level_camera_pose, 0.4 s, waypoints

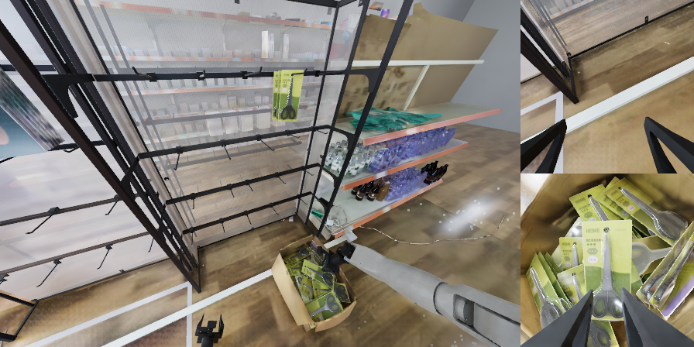R 362 942 377, -42 91 4, 44 16 88, 33. L -278 1110 196, -13 37 92, 96 28 2, 89. Base. Head -9 35. Camera 1257, -1 58 82, 100 1 0
R590735344458591504544516588033 L430778299487537592596528502089 B500500500 E500500

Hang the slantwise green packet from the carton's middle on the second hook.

R583751345462592502540515590034
